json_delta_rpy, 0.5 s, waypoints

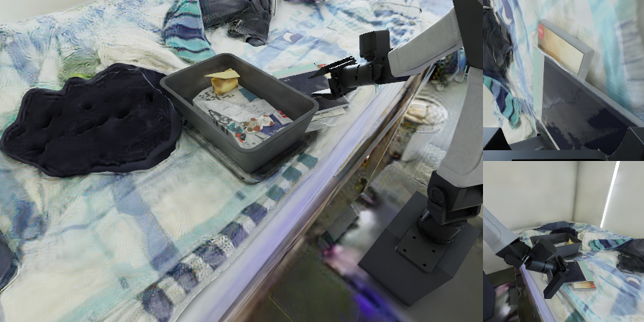R 448 -161 90, 80 -13 -59, -58 11 -81, 44. Camera 63 497 612, 47 -45 -76, -69 -73 0

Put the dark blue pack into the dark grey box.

{"arm": {"position": {"x": -62.5, "y": -47.0, "z": -19.3}, "rotation": {"roll": -0.5, "pitch": 2.0, "yaw": 0.2}, "grip": 0.60}}
